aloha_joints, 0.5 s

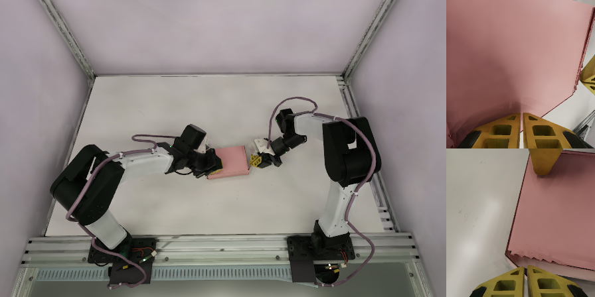R joints 12 113 66 -51 -51 -101, 279 -114 47, -25 75 -62, 95 32 1, 0. L joints -38 98 49 -7 27 -57, 260 4 52, 11 -66 -74, 13 -73 67, 0. Camera -112 -3 852, 49 -1 -87, -1 -100 0
[-0.663, 1.713, 0.863, -0.123, 0.467, -0.993, 0.00, 0.204, 1.973, 1.156, -0.889, -0.895, -1.766, 0.00]

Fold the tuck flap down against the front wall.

[-0.665, 1.731, 0.867, -0.132, 0.463, -0.990, 0.00, 0.210, 2.035, 1.162, -0.891, -0.882, -1.833, 0.00]
